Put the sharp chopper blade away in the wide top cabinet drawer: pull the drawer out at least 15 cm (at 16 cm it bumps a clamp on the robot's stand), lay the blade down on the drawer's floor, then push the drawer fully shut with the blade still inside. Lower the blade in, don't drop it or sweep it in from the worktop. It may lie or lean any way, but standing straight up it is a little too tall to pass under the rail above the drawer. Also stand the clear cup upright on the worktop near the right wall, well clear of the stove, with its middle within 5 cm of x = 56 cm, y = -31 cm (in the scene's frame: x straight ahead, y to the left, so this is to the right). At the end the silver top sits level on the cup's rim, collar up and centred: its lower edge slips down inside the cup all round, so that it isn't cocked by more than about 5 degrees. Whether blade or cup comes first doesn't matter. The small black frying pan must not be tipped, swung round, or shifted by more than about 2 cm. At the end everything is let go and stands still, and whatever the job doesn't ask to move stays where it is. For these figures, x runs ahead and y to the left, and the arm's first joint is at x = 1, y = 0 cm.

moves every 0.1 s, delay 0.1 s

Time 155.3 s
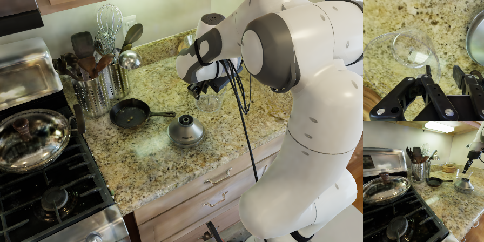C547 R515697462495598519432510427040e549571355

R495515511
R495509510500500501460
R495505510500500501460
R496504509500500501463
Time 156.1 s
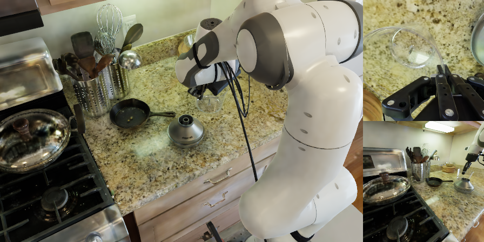C547 R515700464495598519432511427005e548573358

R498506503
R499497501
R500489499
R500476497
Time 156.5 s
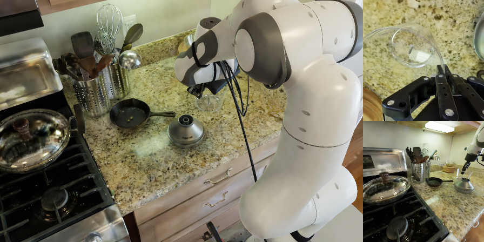C547 R514700465494598520431510428005e547573359

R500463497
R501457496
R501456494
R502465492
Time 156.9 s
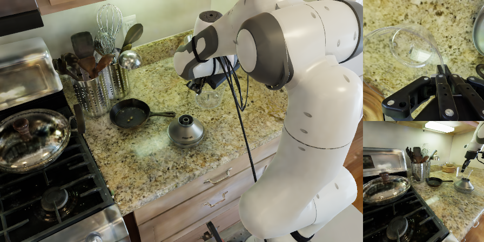C547 R513695467494598519431510428005e548572357

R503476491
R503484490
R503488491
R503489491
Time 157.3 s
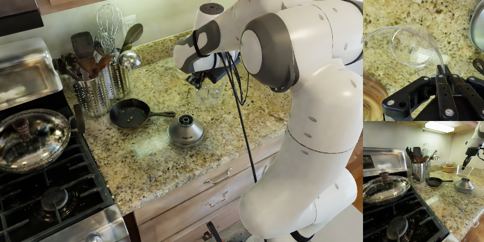C547 R513690467494598519431510428005e549571355

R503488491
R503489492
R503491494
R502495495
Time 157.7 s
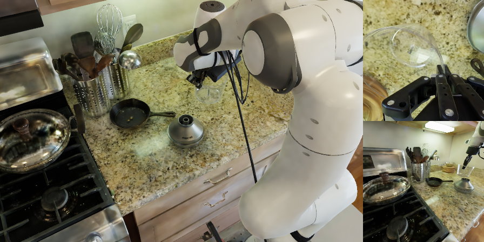C547 R514688466494598519432510428005e550571353

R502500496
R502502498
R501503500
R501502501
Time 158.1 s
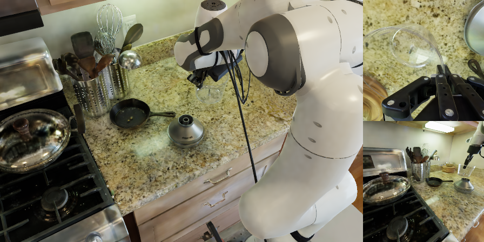C547 R514687464494598518432509427005e550570351

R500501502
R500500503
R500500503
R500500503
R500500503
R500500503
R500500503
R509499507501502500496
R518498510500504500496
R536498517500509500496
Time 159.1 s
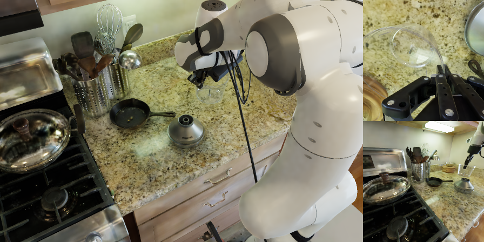C547 R515687464494598519431510428005e550570352

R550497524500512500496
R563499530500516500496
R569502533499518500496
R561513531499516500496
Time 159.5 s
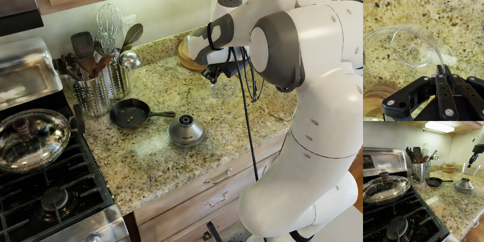C547 R530685470496598521424511436005e552570353

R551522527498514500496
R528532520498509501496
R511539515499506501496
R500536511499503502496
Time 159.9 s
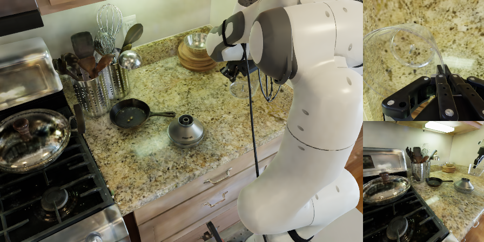C547 R546689476500598520417511445005e554572358

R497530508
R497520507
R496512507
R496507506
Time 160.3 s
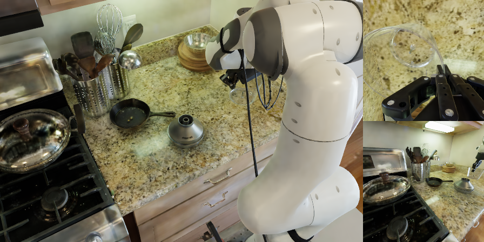C547 R547698477500598519416511447005e552575364

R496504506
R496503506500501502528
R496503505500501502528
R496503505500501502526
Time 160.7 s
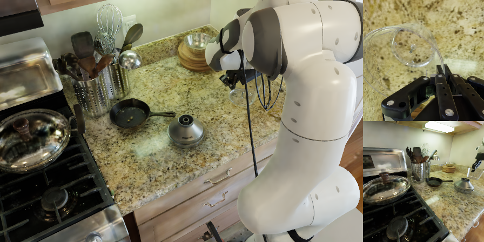C547 R547699478500598520416511447011e552575364

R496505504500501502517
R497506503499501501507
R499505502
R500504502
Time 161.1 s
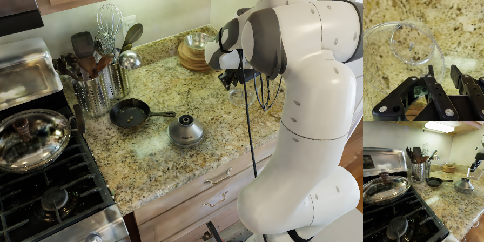C547 R546699478499598520416510447033e552575365

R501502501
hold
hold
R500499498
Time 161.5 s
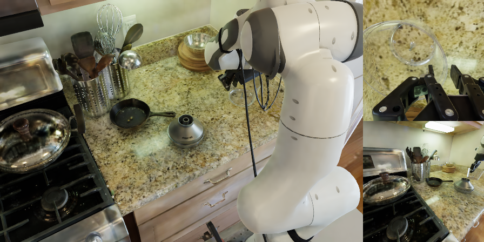C547 R547700479499598520415510448032e552576366

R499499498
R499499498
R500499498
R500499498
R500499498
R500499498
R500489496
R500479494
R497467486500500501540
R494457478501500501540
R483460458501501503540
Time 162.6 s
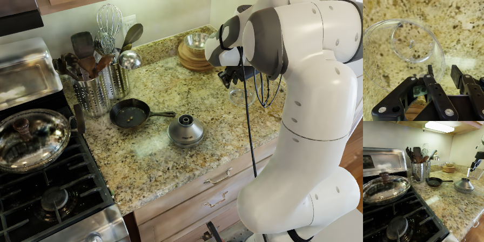C547 R546696479498598519415509447039e553574363

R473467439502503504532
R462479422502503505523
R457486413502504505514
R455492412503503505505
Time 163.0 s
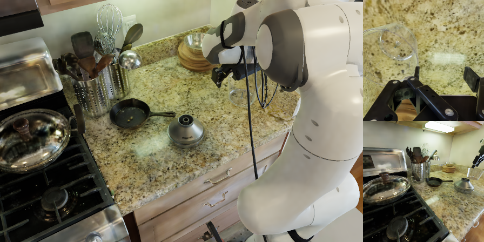C547 R539687468494598520414506449072e555569351

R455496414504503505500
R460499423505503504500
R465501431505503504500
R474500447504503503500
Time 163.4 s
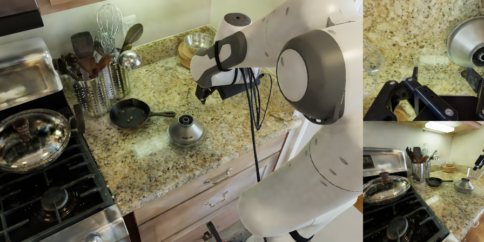C547 R524686445490597520413501451076e558566332

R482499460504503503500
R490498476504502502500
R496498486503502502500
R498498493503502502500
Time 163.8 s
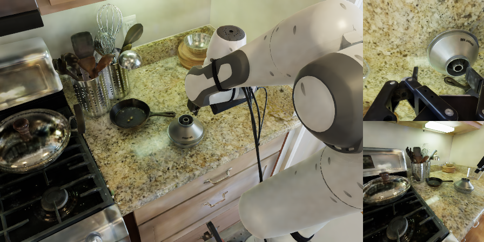C547 R517686432488597522412500452076e560566322

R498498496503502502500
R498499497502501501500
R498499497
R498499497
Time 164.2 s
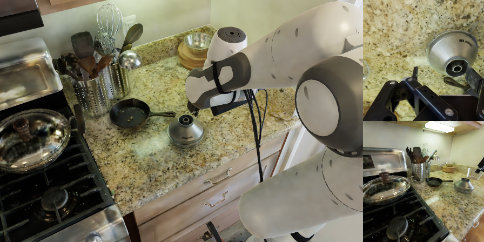C547 R517686431488597523412500453076e561566320

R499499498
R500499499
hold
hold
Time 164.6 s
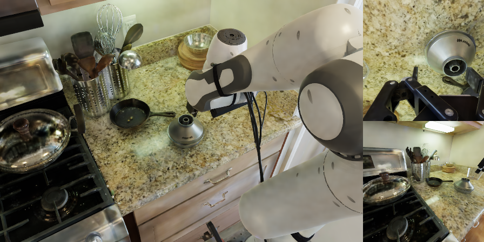C547 R516686430487596524412500453076e561567319

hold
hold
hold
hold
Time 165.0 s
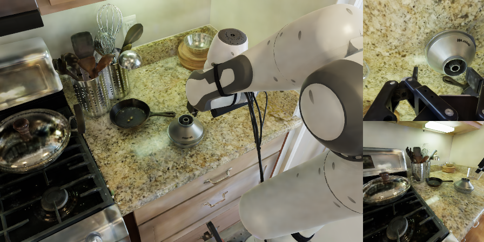C547 R517686430487596524412500453076e562567319

hold
R491500503
R482499506
R465500512
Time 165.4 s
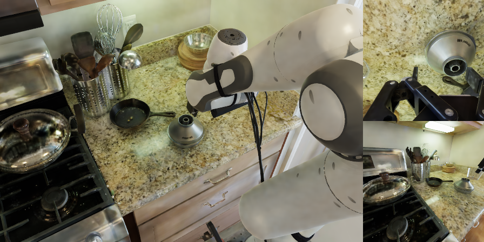C547 R516686430487596524412500453076e561567319

R452502518
R456518518
R465535516
R479544513
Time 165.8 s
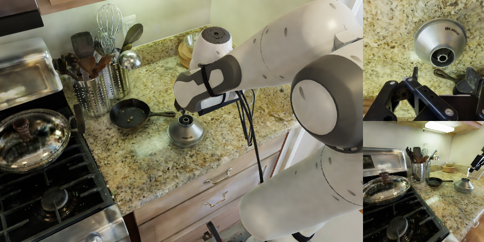C547 R506686432487596525412500453076e558566324

R488545510
R492539509
R494533508
R495522507
